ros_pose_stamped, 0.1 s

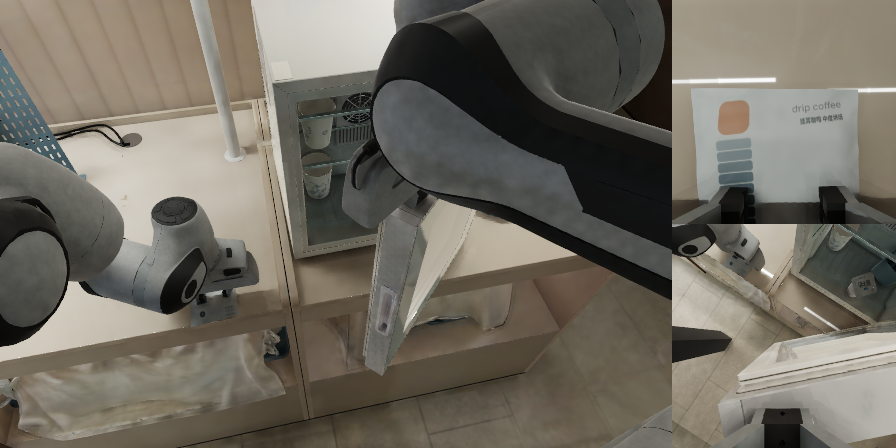R 305 -153 470, 2 -1 -100, 55 -84 2, 0. L 506 154 15, 4 0 -100, -1 -100 0, 39. Camera -3 0 833, 61 -13 -78, -20 -98 0
right_pose: {position: {x: 0.3051, y: -0.1534, z: 0.4699}, orientation: {x: 0.958, y: 0.287, z: 0.008, w: 0.007}}
right_gripper: {position: 0.0000}
left_pose: {position: {x: 0.5061, y: 0.1535, z: 0.0146}, orientation: {x: 1.000, y: -0.003, z: 0.021, w: 0.000}}
left_gripper: {position: 0.0388}

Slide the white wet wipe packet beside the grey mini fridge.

right_pose: {position: {x: 0.2673, y: -0.1994, z: 0.4599}, orientation: {x: 0.932, y: 0.361, z: 0.000, w: -0.001}}
left_pose: {position: {x: 0.4624, y: 0.1457, z: 0.0086}, orientation: {x: 1.000, y: -0.012, z: 0.000, w: 0.000}}
left_gripper: {position: 0.0396}
